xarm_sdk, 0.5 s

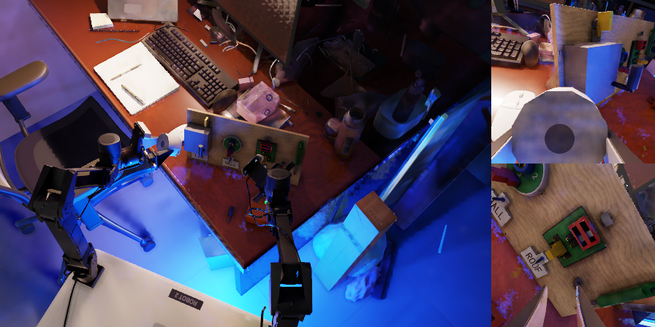R 468 -105 130, 78 36 -51, 62 -47 63, 30. L 435 250 111, 77 -59 -24, -55 -81 22, 71. Camera -153 -269 1244, 47 19 -86, 37 -93 0
right.set_servo_cartesian([468.3, -104.8, 129.9, 128.9, -36.1, 89.2])
right.set_gripper_position(290)
left.set_servo_cartesian([434.9, 249.9, 111.4, 137.2, -70.8, 7.0])
left.set_gripper_position(689)

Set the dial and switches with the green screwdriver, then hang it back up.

right.set_servo_cartesian([467.7, -116.6, 135.5, 129.7, -19.2, 105.7])
right.set_gripper_position(292)
left.set_servo_cartesian([435.0, 249.8, 111.3, 137.2, -70.8, 7.1])
left.set_gripper_position(288)
